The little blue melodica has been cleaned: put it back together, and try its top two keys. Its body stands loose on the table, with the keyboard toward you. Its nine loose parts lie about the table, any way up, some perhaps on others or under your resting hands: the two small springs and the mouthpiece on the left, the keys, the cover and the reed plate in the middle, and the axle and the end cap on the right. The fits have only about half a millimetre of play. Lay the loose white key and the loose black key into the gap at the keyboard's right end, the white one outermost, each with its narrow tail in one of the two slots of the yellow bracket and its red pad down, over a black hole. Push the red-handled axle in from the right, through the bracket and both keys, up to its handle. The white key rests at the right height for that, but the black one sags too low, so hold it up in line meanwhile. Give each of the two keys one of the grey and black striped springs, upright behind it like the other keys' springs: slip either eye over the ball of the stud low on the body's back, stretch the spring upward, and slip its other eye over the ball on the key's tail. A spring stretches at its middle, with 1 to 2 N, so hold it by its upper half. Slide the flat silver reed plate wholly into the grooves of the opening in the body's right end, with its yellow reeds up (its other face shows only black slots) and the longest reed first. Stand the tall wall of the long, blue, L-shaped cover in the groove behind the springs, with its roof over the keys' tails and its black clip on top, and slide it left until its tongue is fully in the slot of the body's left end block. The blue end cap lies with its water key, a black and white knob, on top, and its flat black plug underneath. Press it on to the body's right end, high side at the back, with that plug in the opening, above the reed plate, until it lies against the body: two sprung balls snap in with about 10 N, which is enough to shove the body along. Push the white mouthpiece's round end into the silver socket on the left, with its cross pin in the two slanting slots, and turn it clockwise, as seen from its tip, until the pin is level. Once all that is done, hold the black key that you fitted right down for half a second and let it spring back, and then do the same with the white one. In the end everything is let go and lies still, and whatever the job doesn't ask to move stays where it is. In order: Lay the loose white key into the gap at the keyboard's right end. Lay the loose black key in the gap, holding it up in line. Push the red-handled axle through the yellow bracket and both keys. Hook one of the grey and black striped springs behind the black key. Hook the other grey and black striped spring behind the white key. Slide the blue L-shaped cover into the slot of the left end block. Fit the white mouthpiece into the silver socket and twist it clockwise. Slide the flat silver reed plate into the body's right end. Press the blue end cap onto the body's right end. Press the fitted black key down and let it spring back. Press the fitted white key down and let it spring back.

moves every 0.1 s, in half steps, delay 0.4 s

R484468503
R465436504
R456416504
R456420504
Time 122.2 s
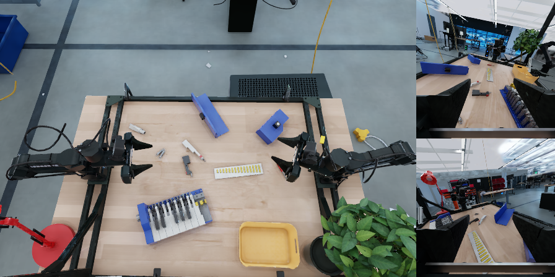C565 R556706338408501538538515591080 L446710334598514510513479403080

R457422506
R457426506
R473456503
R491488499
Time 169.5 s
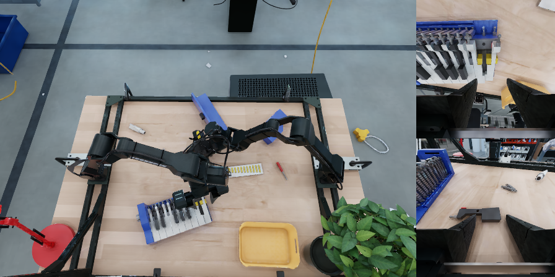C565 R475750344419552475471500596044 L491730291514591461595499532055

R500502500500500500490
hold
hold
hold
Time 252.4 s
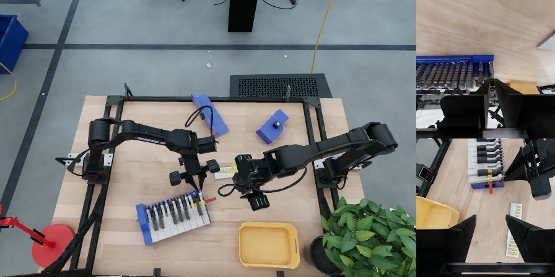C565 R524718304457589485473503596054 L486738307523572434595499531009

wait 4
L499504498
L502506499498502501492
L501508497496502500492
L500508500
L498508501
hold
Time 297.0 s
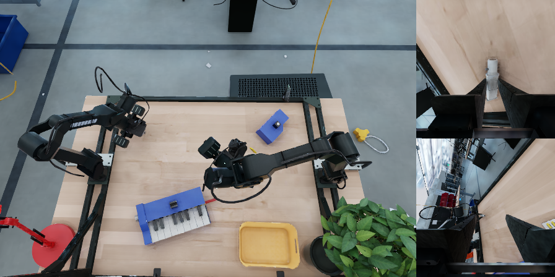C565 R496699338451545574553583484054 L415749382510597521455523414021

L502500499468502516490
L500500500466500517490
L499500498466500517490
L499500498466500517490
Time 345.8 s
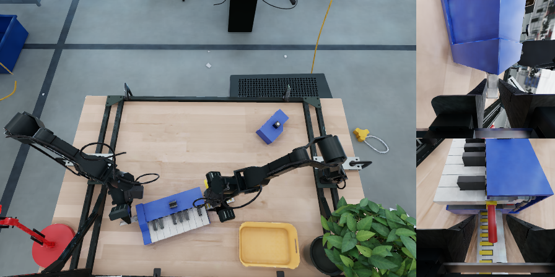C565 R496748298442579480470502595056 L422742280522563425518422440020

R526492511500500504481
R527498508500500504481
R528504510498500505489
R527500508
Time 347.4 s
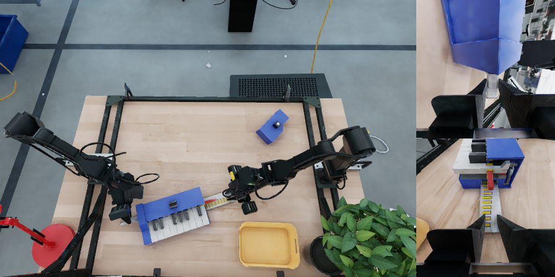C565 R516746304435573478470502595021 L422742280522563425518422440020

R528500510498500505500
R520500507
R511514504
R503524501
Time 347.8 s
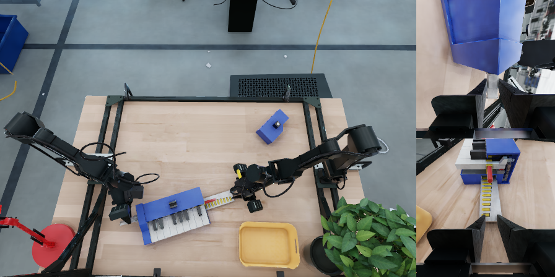C565 R521746306432570477470502595021 L422742280522563425518422440020

R500520500
R490508498
R485504496
R475500493
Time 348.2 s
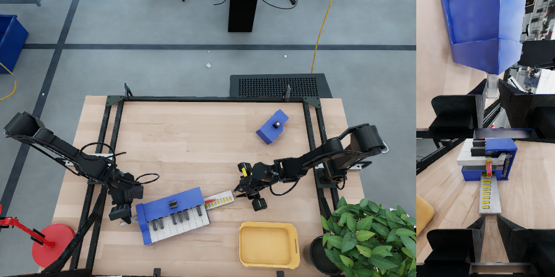C565 R524748307431569477470502595021 L422742280522563425518422440020

R473500492
R470498491
R473498492
R473498492
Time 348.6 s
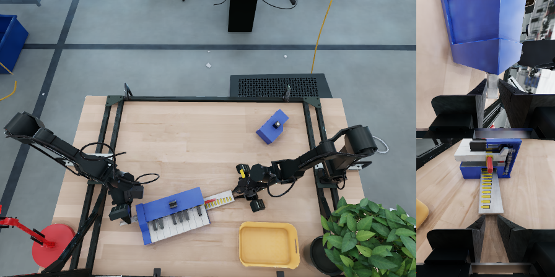C565 R521750306431569476470502595021 L422742280522563425518422440020

R471498493
R471498493
R473498492
R473498494
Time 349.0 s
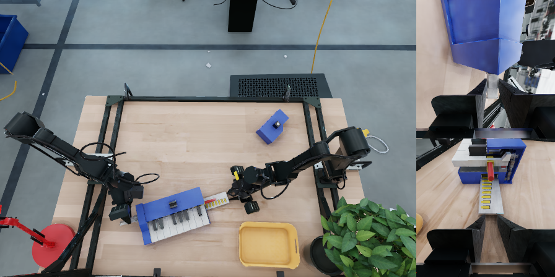C565 R516750304431569476469502595021 L422742280522563425518422440020

R473498492
R473498492
R473498492
R473498494
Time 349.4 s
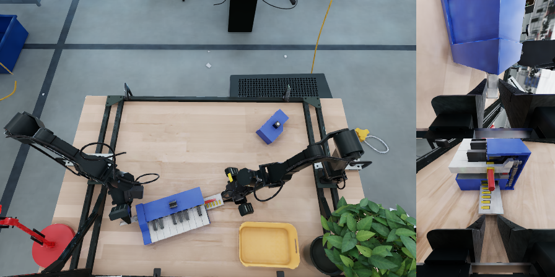C565 R510749302432569476469502595021 L422742280522563425518422440020

R475500493
R478500494
R479498496
R481500495
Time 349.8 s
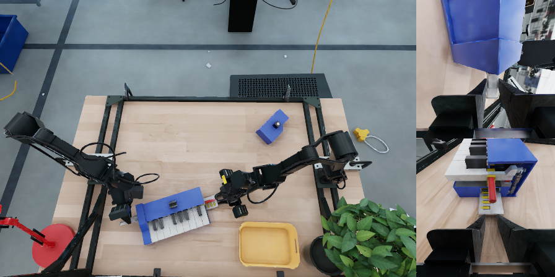C565 R505749301432569476469502595021 L422742280522563425518422440020

R488498497
R490500498
R488498497
R485498496
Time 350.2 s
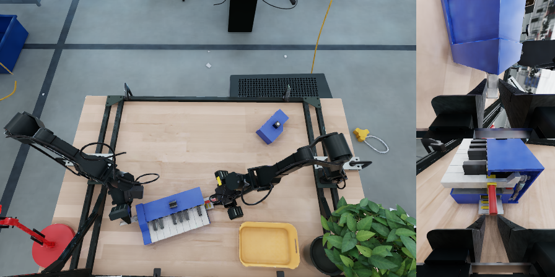C565 R501749300432569476469502595021 L422742280522563425518422440020

R488500497
R488498498
R488498498
R489498496
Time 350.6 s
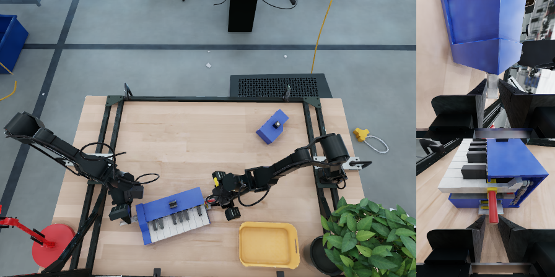C565 R499749299432569476469502595021 L422742280522563425518422440020

R492500497
R493500499
R491500499
R491500499
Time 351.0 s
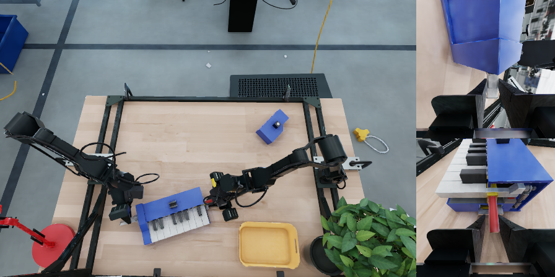C565 R497749298432569476469502595021 L422742280522563425518422440020

R491498499
R492496497
R490496498
R496500500
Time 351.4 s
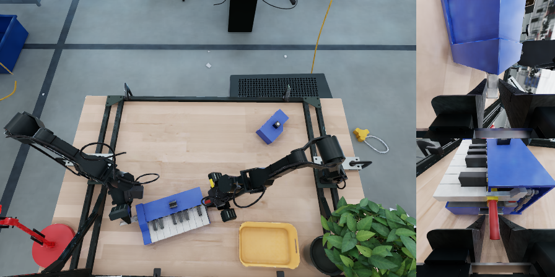C565 R495749298432569476469502595021 L422742280522563425518422440020

R497500497
R493496499
R496498500
R496498502
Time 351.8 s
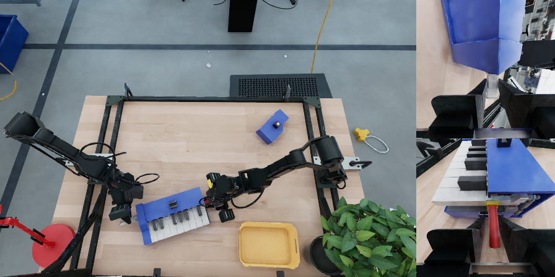C565 R494749297432569476469502595021 L422742280522563425518422440020

R497496499
R496496500
R496496500
R496496500
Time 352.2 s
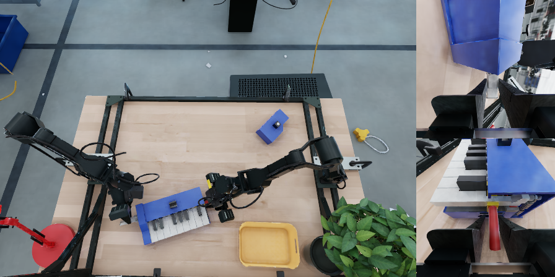C565 R494749297432570476469502595021 L422742280522563425518422440020

R496498502
R496494500
R496496500
R496498500
R496496500
R497496499
R497496499
hold
R508496503499500503509
R519492505499500503509
R520492507499500503506
R520472507501500502513
R521448508500500500512
R523434508499500498521
R522430506500500500515
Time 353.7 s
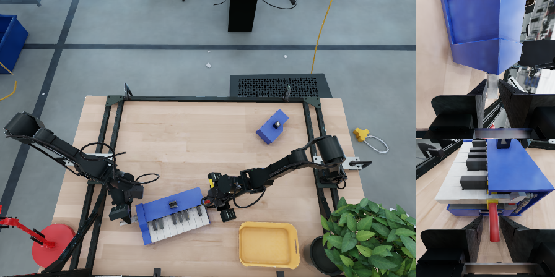C565 R496748298431569476469502595029 L422742280522563425518422440020

R512458503500500500509
R503484503
hold
hold
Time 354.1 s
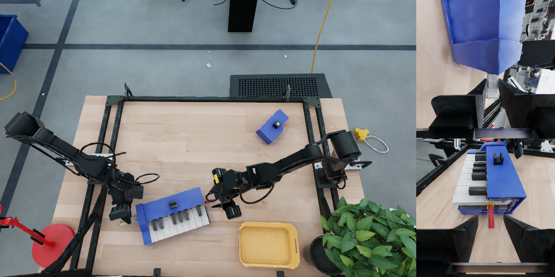C565 R500736299431569476470503595054 L422742280522563425518422440020

hold
R501500502
R502498506497504499500
R501496513495508498500
R503496516492512497500
R504494524488516497500
R506494530485520496500
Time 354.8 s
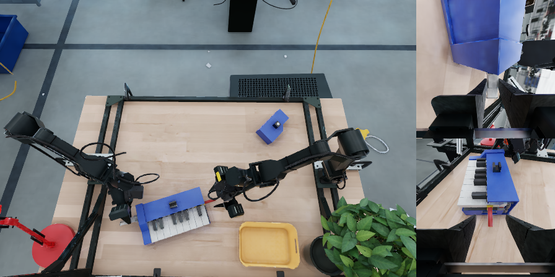C565 R501734300431569476470503595055 L422742280522563425518422440020

R507492536483524496500
R509492537481526495500
R512490543478530494500
R513490546475534493500
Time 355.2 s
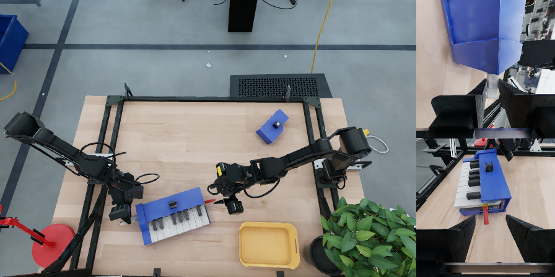C565 R502733304430569479481511598055 L422742280522563425518422440020

R513488551473536494500
R518488553472538495500
R521488554470542496500
R524490557467544494500
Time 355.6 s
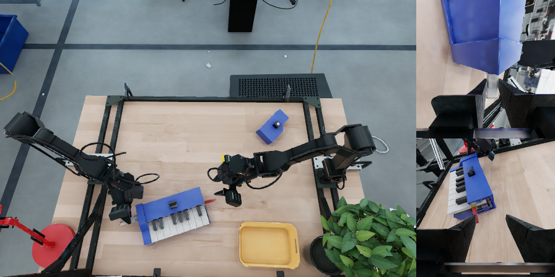C565 R504731312429569483501526597055 L422742280522563425518422440020

R524490557465546495500
R528488560464548498500
R532488558462550499500
R536490559461552499500
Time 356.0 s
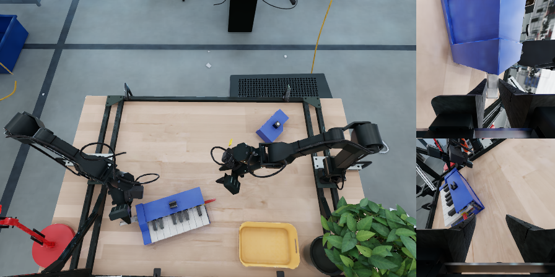C565 R507728322428568489529544585055 L422742280522563425518422440020

R537488560461552499500
R538490558460554502500
R542494558460556502500
R544492553459556505500
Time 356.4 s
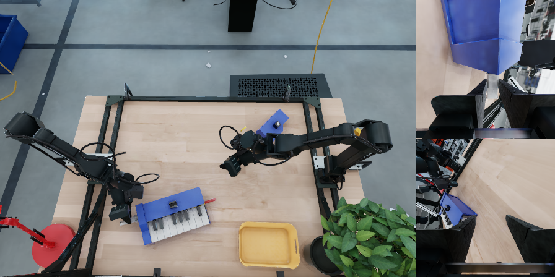C565 R513726334427568498555562556055 L422742280522563425518422440020

R547492554459556507500
R548494551459556507500
R547496549459556507500
R550496546458558509500
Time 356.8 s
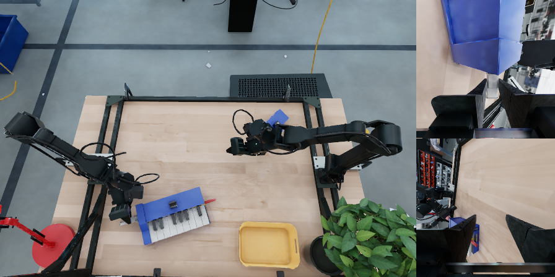C565 R521724346426567507568573513055 L422742280522563425518422440020

R551498543460558513500
R552500541462556512500
R551500539462556512500
R550498535462556514500
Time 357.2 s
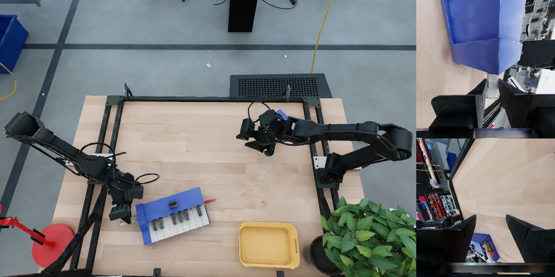C565 R530722356428567518560573466055 L422742280522563425518422440020

R551502533465554515500
R549502529468552516500
R550504526468552516500
R547504523468550518500
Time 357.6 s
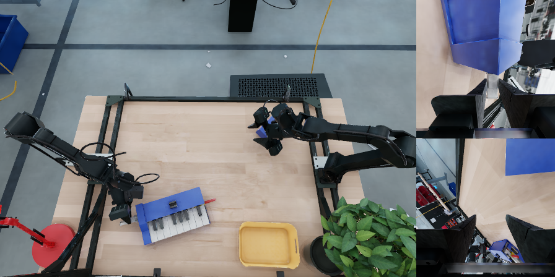C565 R540722364431567528532562429055 L422742280522563425518422440020

R546502522470548517500
R545504518472546516500
R541504515474544515500
R539506514475542517500
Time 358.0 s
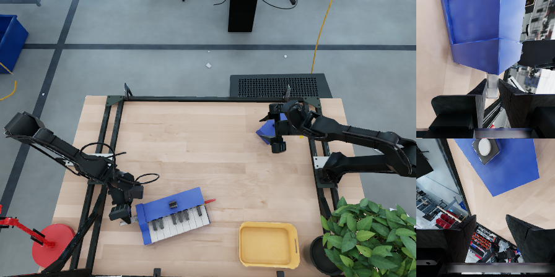C565 R550723370436567537496545411055 L422742280522563425518422440020

R536506513478540516500
R535506511480536515500
R529504507482532514500
R527504508484530513500
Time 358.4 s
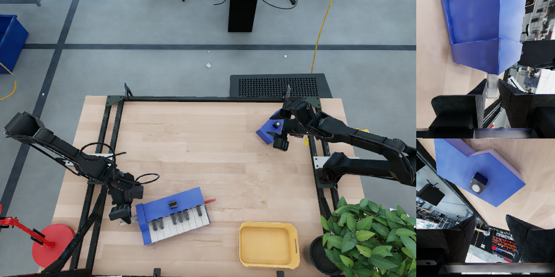C565 R559724373441568544464526411055 L422742280522563425518422440020

R524504505486526513500
R522504506488524512500
R517504504491520508500
R512502503492516508500
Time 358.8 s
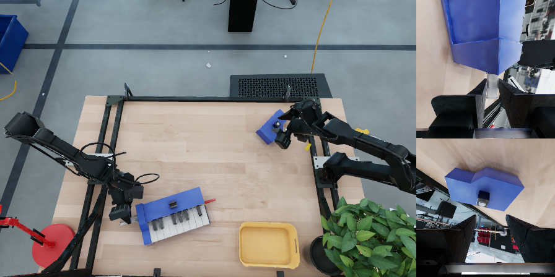C565 R565725375445568549442511419055 L422742280522563425518422440020

R510502502493510505500
R507500501497506503500
hold
hold
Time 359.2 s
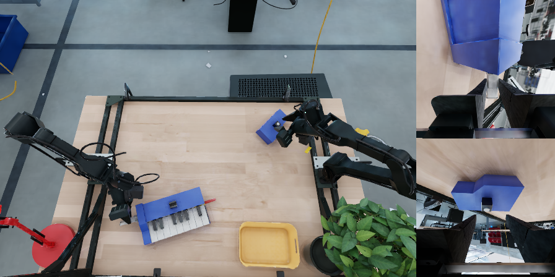C565 R569726376448568551431501428055 L422742280522563425518422440020

hold
hold
hold
hold
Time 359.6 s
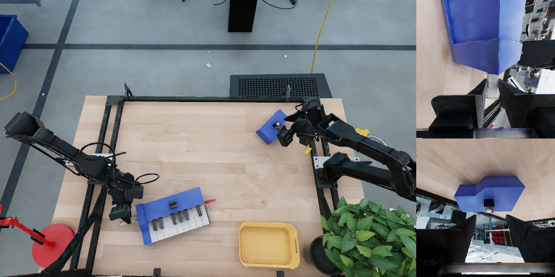C565 R570726376449568552429500430055 L422742280522563425518422440020

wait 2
R502508499499500498486
R504514500501502497486
R504518500501500497492
R503514501
R501512502
R497512503
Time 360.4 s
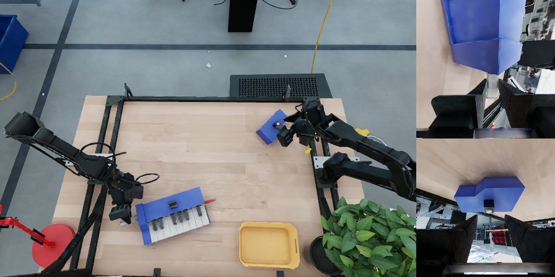C565 R570727376449569552429500430042 L422742280522563425518422440020

R497510503
R495510504
R497506503499500498500
R497504503
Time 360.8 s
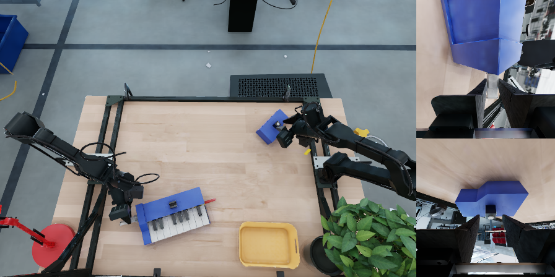C565 R571730376450569553428501430042 L422742280522563425518422440020

R497506503
R495508504
R495506504
R497506503
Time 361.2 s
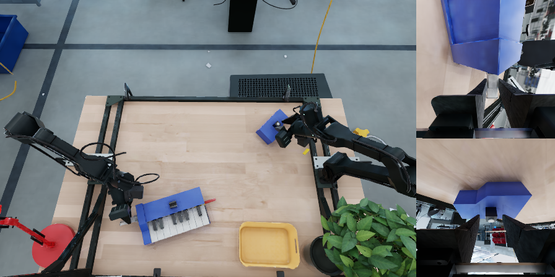C565 R570731377450569552429501430042 L422742280522563425518422440020

R495506504
R495508504
R495506504
R495506504
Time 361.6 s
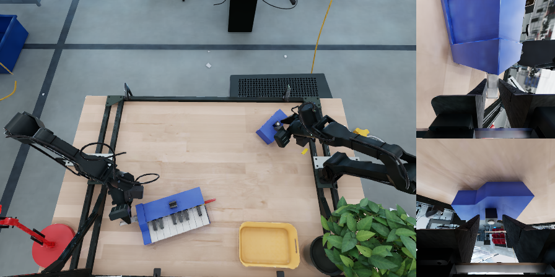C565 R569732378450569552429501430042 L422742280522563425518422440020

R497506503
R496502502
hold
R500502500500500500469
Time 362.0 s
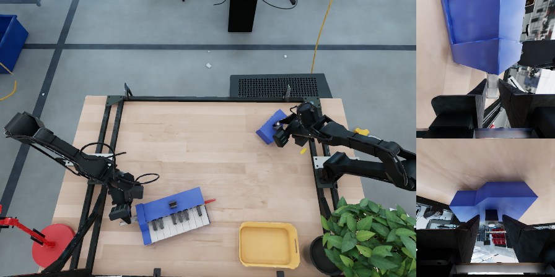C565 R568734379450569552429501430042 L422742280522563425518422440020

R501500502500500500469
R501500502500500500480
R500500500500500500489
R500500500500500500489
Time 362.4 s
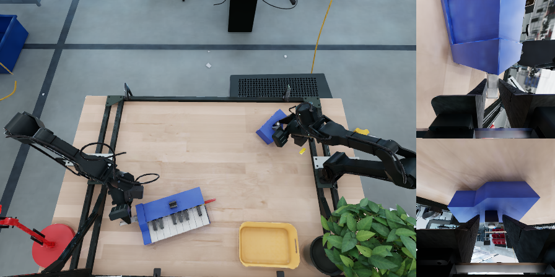C565 R568734379450569552429501430031 L422742280522563425518422440020

R500500500500500500489
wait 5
R499480498
R499462498
R492452492507488495490
R487456486514478492490
R484466478517470488490
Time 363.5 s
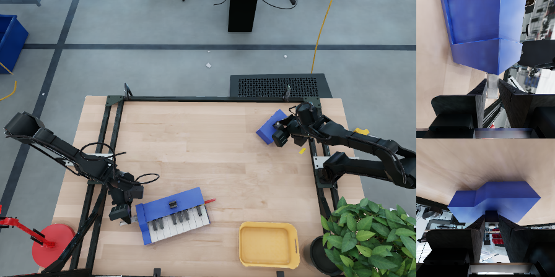C565 R568733379450569552429501430022 L422742280522563425518422440020

R482474477519468488490
R481480476518468490490
R482484477519470489490
R489488485512480493490
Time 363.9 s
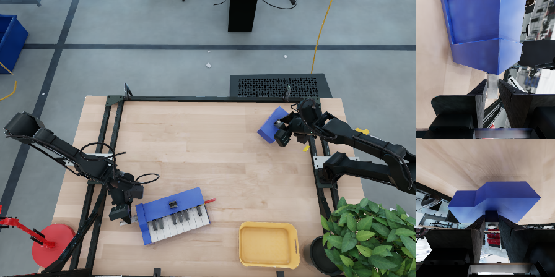C565 R566725376447569550438509422022 L422742280522563425518422440020

R488492483512480493490
R485490480516474491490
R487494484513480494490
R487494486513480494490
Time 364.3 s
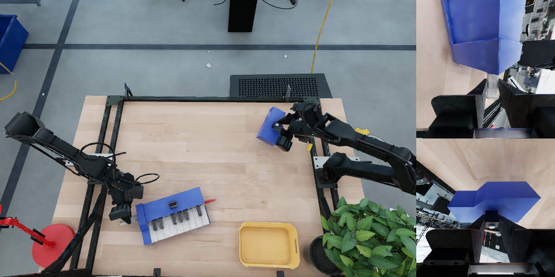C565 R563723371443567547456523413022 L422742280522563425518422440020

R485492480517474493490
R488492483513480494490
R488494483515480494490
R485494480517474493490
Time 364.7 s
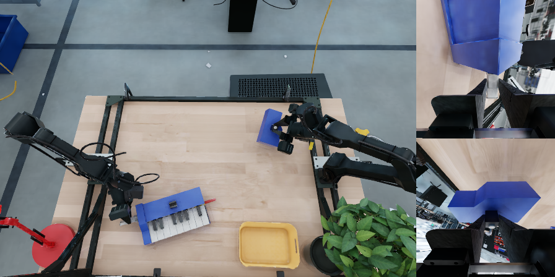C565 R561722368440566544469532410022 L422742280522563425518422440020

R489496485513480494490
R489496485515480494490
R485496480517476493490
R487496486514482496490
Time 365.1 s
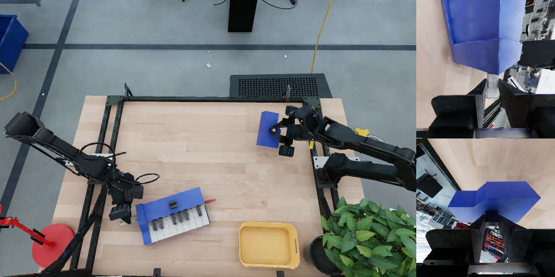C565 R558721364436565541487543411022 L422742280522563425518422440020

R487494486515480496490
R485496480517474495490
R488496483514480496490
R488496483515480496490
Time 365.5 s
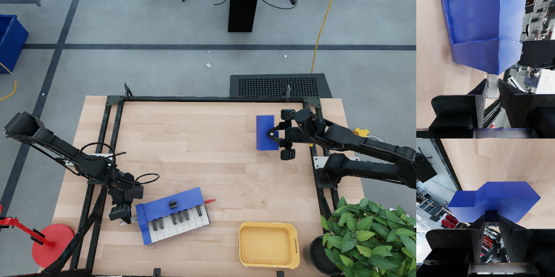C565 R556720361433564537503552415022 L422742280522563425518422440020

R485496480519476494490
R487496486514482496490
R489498485514480496490
R485498480517476495490
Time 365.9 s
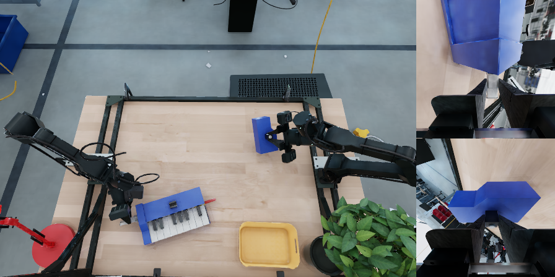C565 R554720357431563534515559421022 L422742280522563425518422440020

R487498484515480496490
R488498483515480496490
R487500480520476496490
R488498483516482497490
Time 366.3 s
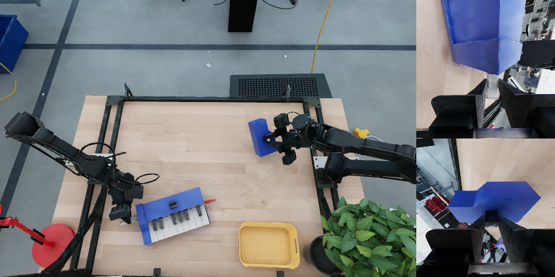C565 R551720353428563530530567432022 L422742280522563425518422440020

R487500486514482498490
R486500482517476495490
R488498483514480496490
R488498483516480497490
